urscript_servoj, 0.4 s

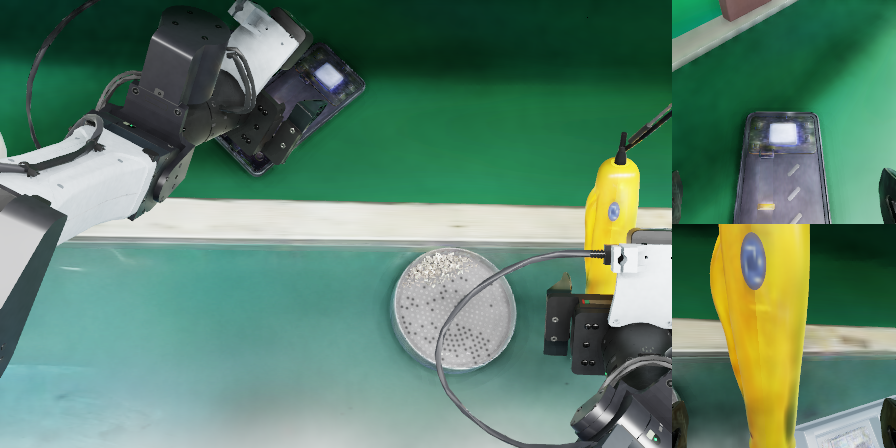R joints -48 39 24 -25 -23 -39, 212 -367 147, 76 -26 -59, -10 -95 29, 98. L joints -28 115 64 20 16 9, 449 -64 96, 59 -64 -49, -73 -68 0, 98. Camera -6 12 865, 35 -15 -92, -4 -99 15
servoj([-0.8405, 0.6840, 0.4256, -0.4347, -0.4048, -0.6814]) # right
rq_move(1) # right
servoj([-0.4891, 2.0104, 1.1179, 0.3568, 0.2857, 0.1583]) # left
rq_move(2) # left

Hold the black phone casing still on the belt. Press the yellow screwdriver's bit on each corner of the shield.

servoj([-0.8549, 0.6740, 0.4490, -0.5293, -0.4362, -0.6943]) # right
servoj([-0.4815, 1.9969, 1.1024, 0.3236, 0.2691, 0.1595]) # left
rq_move(0) # left
